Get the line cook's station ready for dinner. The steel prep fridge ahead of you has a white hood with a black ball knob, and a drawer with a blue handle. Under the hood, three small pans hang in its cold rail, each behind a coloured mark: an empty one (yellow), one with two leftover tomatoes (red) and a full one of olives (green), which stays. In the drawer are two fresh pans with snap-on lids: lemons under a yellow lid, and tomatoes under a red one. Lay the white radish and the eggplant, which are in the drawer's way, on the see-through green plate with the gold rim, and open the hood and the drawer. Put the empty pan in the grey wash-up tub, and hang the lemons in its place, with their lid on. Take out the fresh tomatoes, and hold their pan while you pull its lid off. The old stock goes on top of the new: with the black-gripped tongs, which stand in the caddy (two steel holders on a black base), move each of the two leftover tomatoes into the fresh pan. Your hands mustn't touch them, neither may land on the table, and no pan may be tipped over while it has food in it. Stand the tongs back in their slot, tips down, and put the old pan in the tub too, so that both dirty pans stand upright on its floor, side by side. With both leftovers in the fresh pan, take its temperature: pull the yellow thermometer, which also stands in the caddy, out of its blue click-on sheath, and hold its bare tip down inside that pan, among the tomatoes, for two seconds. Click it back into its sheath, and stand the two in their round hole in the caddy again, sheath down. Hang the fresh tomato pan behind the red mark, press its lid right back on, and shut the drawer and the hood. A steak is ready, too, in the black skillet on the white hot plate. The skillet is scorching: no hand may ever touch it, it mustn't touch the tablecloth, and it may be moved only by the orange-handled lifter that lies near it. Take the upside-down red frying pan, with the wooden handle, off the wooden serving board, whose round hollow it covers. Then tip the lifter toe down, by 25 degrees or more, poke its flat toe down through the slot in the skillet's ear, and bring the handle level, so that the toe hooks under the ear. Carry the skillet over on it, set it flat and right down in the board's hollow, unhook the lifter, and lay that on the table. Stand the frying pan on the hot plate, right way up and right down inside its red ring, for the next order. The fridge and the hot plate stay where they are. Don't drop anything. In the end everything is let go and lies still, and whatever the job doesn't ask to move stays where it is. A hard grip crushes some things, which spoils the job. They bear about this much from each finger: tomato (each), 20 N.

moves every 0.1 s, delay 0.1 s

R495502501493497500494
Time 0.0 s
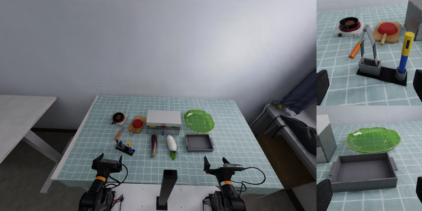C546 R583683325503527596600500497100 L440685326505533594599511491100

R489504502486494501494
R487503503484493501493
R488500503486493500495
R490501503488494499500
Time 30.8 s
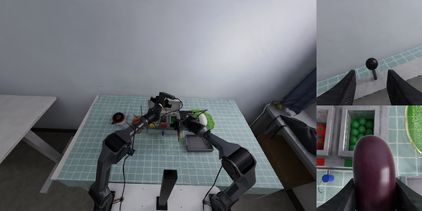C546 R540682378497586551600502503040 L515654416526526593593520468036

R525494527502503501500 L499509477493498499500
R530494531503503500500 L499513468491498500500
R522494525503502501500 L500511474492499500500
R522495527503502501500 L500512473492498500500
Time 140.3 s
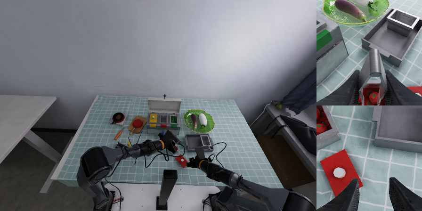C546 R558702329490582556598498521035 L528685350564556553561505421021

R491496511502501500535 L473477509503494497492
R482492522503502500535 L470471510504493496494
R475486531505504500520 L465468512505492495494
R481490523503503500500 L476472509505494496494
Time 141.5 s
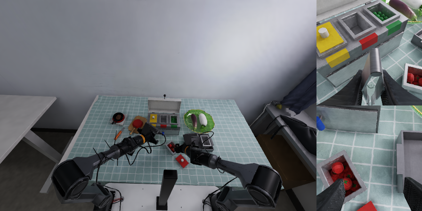C546 R540694352494577564599498511070 L496677360547554570581506442019

R482491523504503499500 L473481509504493498500
R480491527504503499500 L468483510504492498500
R475488533505504499500 L461483512503490499500
R482491523503503499500 L473483508503493498500
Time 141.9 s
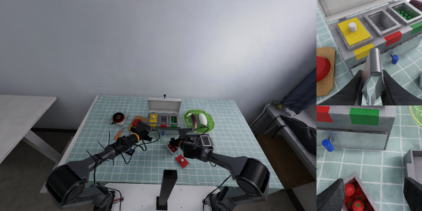C546 R534691361496574567600498508070 L485676364538554575587506451019

R482491523503503499500 L473485507503493499500
R480490526503503499500 L468487508503492498500
R476489531504504500500 L460488510502489499500
R483493521503503500500 L472486507503493498500
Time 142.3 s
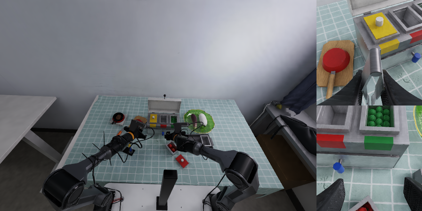C546 R528687370499571571600498504070 L474677367529556578592507461019

R482493521502503499500 L472488503502493498500
R479491525503504499500 L468490500502492498500
R475489531504504499500 L461493499501489499500
R483493521502502499500 L473491500502493499500
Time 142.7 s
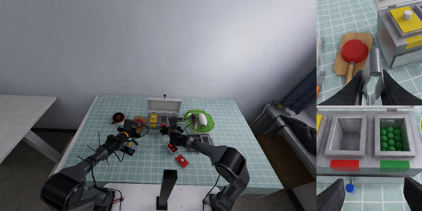C546 R521684378501568573600498500070 L463679367520558579595507471019

R483493521502502499500 L474493495501493499500
R480491524502503500500 L471495491501492499500
R476489530503504500500 L465499488500490500500
R483493520502503499500 L476496492502493500500
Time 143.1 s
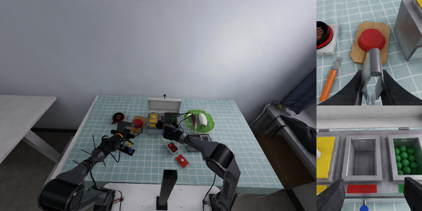C546 R515681387503565576600499497070 L453682364511562578598507480019

R492500512 L480495491502494499500
R498505507 L482494491502494499500
R499507507 L481495491502494500500
R499506506 L484495492502495500500
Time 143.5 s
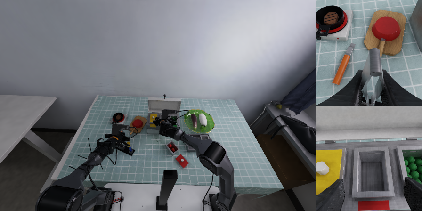C546 R513681390505565576600498496070 L446685360505565576599507487019

R500504507 L487493494503496500500
R501503507 L489492496503496500500
R501502507 L492490498504497500500
R500501506 L496491500505499500500
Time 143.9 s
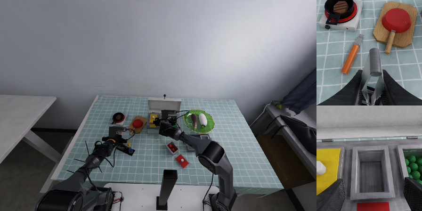C546 R514682391506565575600497495070 L442688357501567574599507492019

R499500505 L499493502506500500500
R499500504 L500493504507500500500
R499500504 L500492506508500500500
R499500504 L500491507508500500500
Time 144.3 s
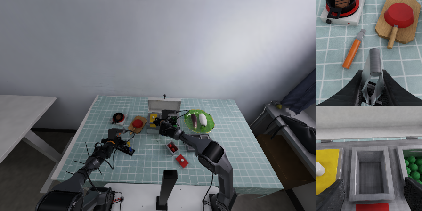C546 R514682391506565575600497495070 L441690356501566575599507492019

R499500503 L501490507507500500500
L501488507506501500500
L502487507506501500500
L502487507506501499500
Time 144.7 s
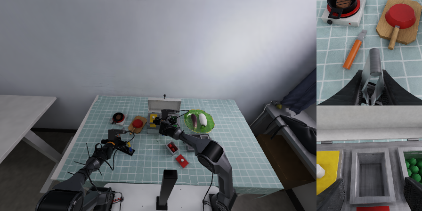C546 R513682392506565576600497495070 L441691356501566575599507493019

L502487507506501499500
L501489505505501499500
L501491504504501500500
L501493503
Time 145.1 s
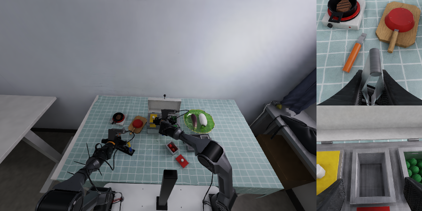C546 R513682392506565576600497495070 L441689357501563577600507493019

L500494502
L500496501
L500498501
hold
